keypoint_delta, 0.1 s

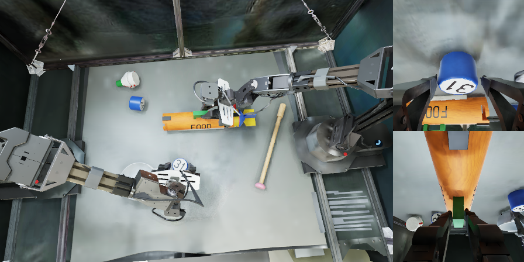R 14 745 311, -68 73 -4, 5 -1 -100, 16. L -67 799 143, 4 87 50, -100 0 7, 60. Camera 835, -1 95 32, 100 1 0

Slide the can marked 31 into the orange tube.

R500500500501500484500500516 L500501499494499499503500499
